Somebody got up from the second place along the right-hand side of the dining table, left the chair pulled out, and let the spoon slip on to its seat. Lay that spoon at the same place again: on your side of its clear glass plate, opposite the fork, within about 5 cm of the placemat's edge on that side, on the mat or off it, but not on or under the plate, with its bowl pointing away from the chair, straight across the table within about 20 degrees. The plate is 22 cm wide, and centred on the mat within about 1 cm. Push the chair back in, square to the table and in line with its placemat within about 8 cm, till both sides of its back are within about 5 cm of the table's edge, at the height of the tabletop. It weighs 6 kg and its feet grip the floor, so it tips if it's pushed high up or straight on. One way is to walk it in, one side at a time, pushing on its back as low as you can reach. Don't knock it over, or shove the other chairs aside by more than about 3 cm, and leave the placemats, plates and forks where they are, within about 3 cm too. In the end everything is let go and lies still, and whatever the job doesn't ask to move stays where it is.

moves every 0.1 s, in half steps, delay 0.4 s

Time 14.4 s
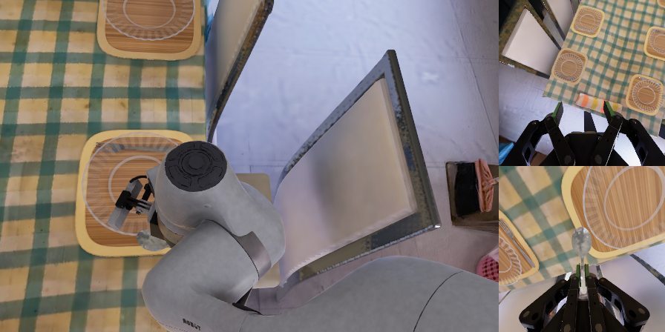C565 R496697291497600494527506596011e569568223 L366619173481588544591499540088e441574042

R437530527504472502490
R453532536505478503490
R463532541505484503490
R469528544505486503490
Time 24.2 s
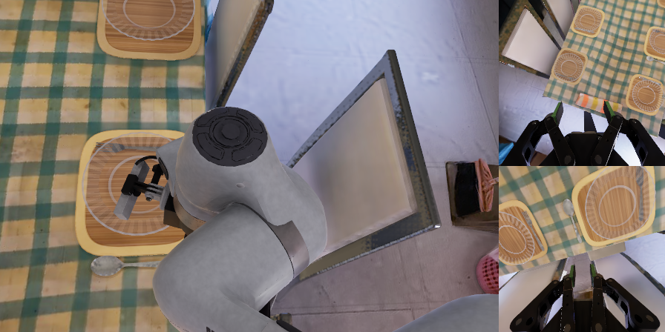C565 R504672292494600497524504597034e577557209 L366619173481588544591499540088e441574042

R628404504504556500500
R614416504506552501500
R600428505506546501500
R588440503506542501500
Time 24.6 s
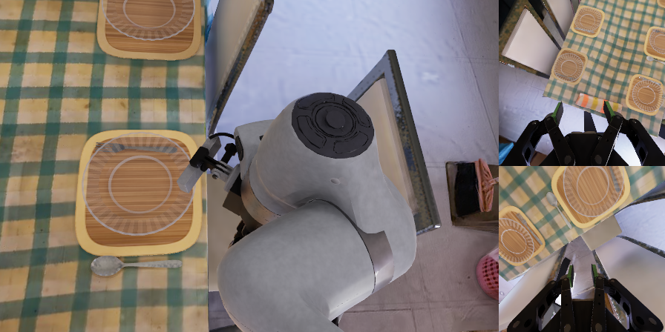C565 R523659293494600501548502588041e581551194 L366619173481588544591499540088e441574042

R585448503504542502500
R587452504504542502500
R583456507504540502500
R586460506504542502507
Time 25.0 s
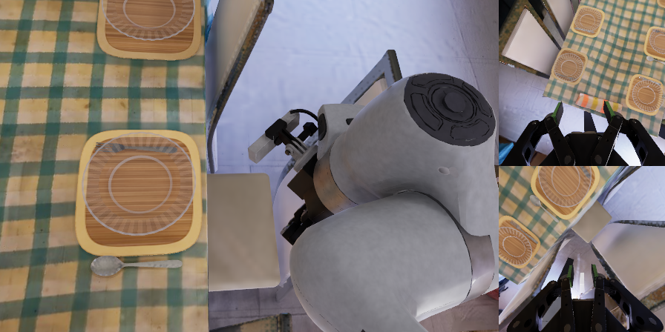C565 R541647294495600505567500574041e584548183 L366619173481588544591499540088e441574042

R587464507504542505507
R582468504504540505507
R586472506505542503500
R588474505504544502500
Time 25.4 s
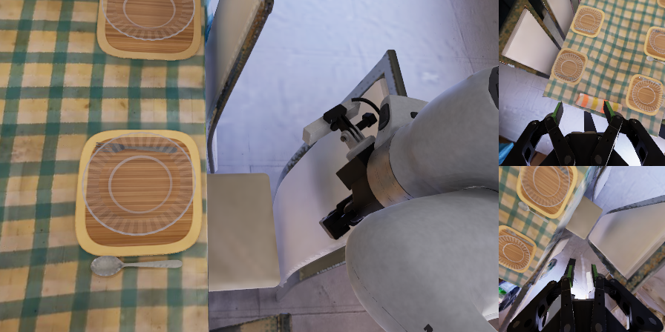C565 R554642295496600507579499561041e585547177 L366619173481588544591499540088e441574042

R584476505504542502500
R587478507504542502505
R592478507504542502505
R587480507504540500505
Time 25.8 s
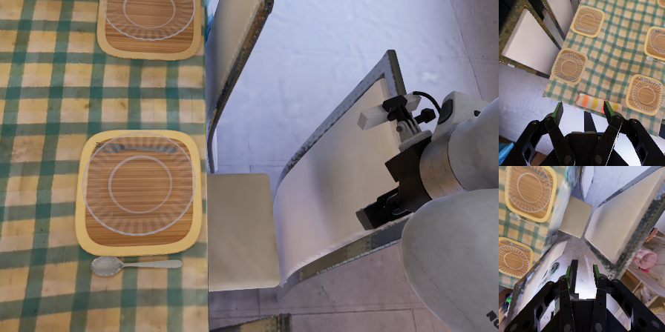C565 R567639297496599509589500546048e586547174 L366619173481588544591499540088e441574042

R585498508504540500500
R578512507505536498500
R560516508505528498500
R538526510506520497500
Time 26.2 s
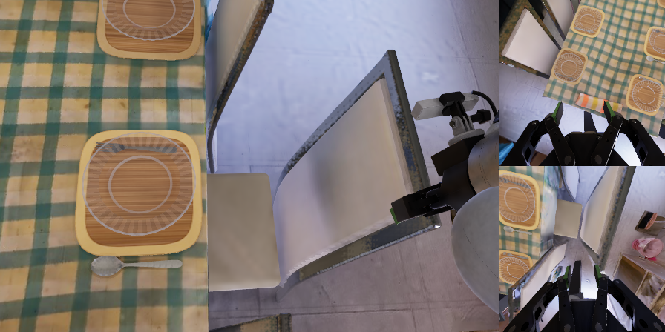C565 R580637298496599511596501529053e586547173 L366619173481588544591499540088e441574042

R521532512506512497500
R512534511505508496500
R511532513505506496500
R509528516504506497500
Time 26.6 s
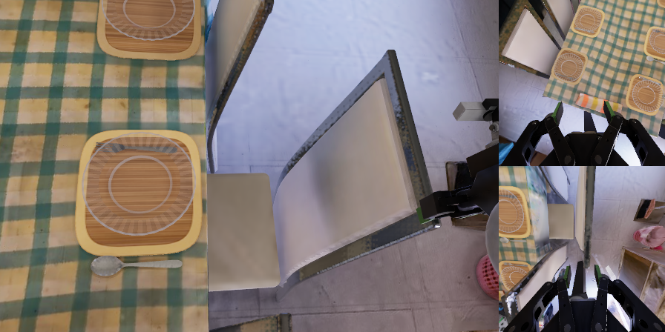C565 R589639297496599511599502515053e587547173 L366619173481588544591499540088e441574042

R507524520504506497500
R506520522504506497500
R505520523504506497500
R507522524504506497500
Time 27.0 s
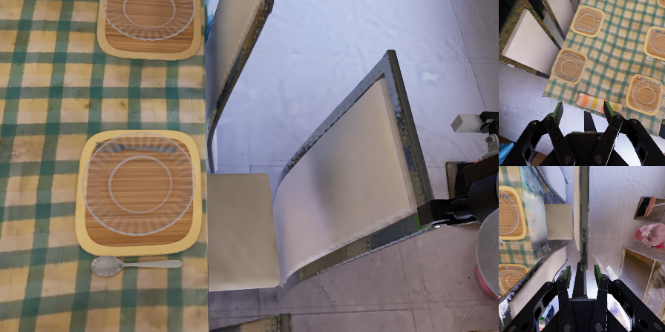C565 R591645296497599512599502512053e587547173 L366619173481588544591499540088e441574042

R505522523504506497500
R504516525504504497500
R504510525502504496500
R504504525
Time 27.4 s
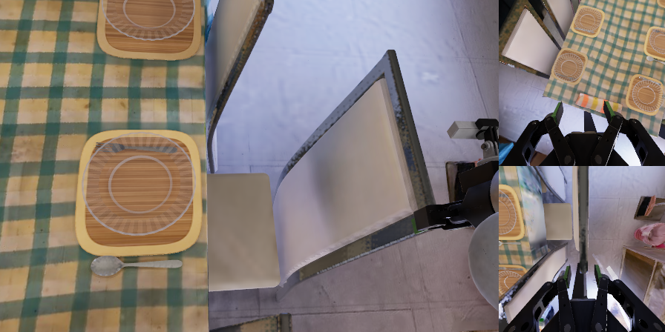C565 R592647296497599512599501512053e587547173 L366619173481588544591499540088e441574042

R504502525504504497500
R504500525504504497500
R504500525504504497500
R504502525
